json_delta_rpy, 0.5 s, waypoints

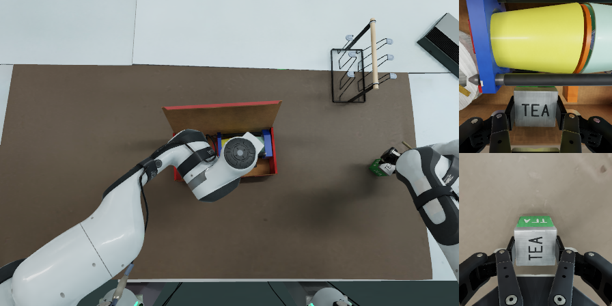R 538 -584 62, 0 0 -100, -66 -75 0, 51. L 530 -24 59, 0 0 -100, 7 -100 0, 51. Camera 458 11 882, 15 -2 -99, 1 -100 2

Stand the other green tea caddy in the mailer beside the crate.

{"right": {"grip": 0.12}, "left": {"position": {"x": -0.3, "y": 1.4, "z": 0.2}, "rotation": {"roll": 0.3, "pitch": 0.2, "yaw": 0.0}, "grip": 0.72}}
